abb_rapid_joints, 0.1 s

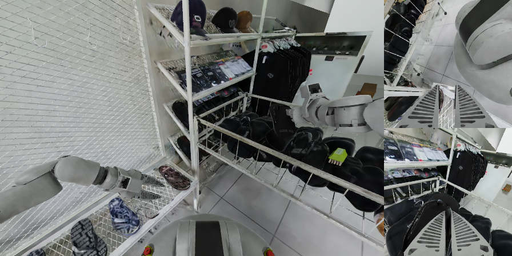R joints -56 -42 9 -126 60 -71 -32, 529 -387 506, 91 -14 -40, -5 -98 21, 10. L joints 90 66 -5 -113 5 -15 -53, 291 197 261, 34 -59 -73, -80 23 -55, 35. Base. Camera -127 24 814, 86 5 -51, 4 -100 -4
T_ROB_R: MoveAbsJ [-56.2,-42.1,9.3,-125.8,60.1,-71.0,-32.3], vmax, fine, tool0;
T_ROB_R: g_MoveTo 10.0;
T_ROB_L: MoveAbsJ [90.0,66.0,-4.5,-113.0,4.9,-14.5,-52.7], vmax, fine, tool0;
T_ROB_L: g_MoveTo 35.4;
Set_base [0.0,0.0,0.0];

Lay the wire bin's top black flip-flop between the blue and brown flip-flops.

T_ROB_R: MoveAbsJ [-61.0,-46.6,10.6,-130.2,63.7,-67.5,-29.0], vmax, fine, tool0;
T_ROB_R: g_MoveTo 0.0;
T_ROB_L: MoveAbsJ [90.0,66.0,-4.5,-112.9,5.0,-14.5,-52.7], vmax, fine, tool0;
T_ROB_L: g_MoveTo 36.3;
Set_base [0.1,0.0,0.0];
